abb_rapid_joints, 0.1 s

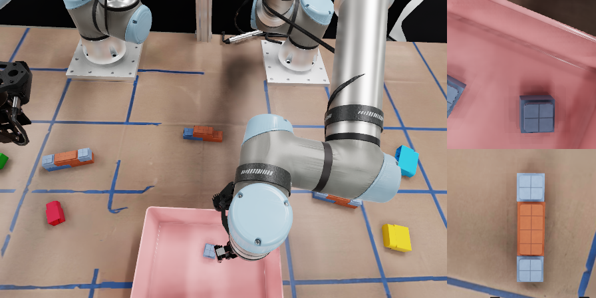R joints 68 -91 116 -115 -90 234, 468 -420 181, 0 0 -100, 97 24 0, 50. L joints -102 -135 -62 -76 95 150, 724 112 108, -3 9 -100, -31 95 10, 83. Camera 812 19 714, -49 6 -87, 2 100 6
T_ROB_R: MoveAbsJ [67.9,-91.2,116.0,-115.4,-89.9,234.0], vmax, fine, tool0;
T_ROB_R: g_MoveTo 49.6;
T_ROB_L: MoveAbsJ [-101.7,-134.8,-61.7,-76.0,94.9,150.2], vmax, fine, tool0;
T_ROB_L: g_MoveTo 82.7;

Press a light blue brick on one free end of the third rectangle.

T_ROB_L: MoveAbsJ [-101.2,-136.1,-66.3,-69.4,93.5,150.8], vmax, fine, tool0;
T_ROB_L: g_MoveTo 82.9;
